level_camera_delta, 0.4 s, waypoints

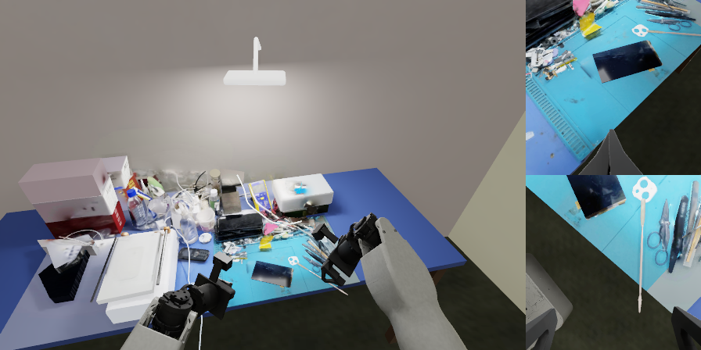R 195 655 448, -27 94 21, 61 0 79, 89. L -95 658 391, 41 65 64, 84 0 -54, 0. Base. Camera 807, 0 59 81, 100 1 0

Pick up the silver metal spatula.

R500500500500500500500 L500500500 B520500500
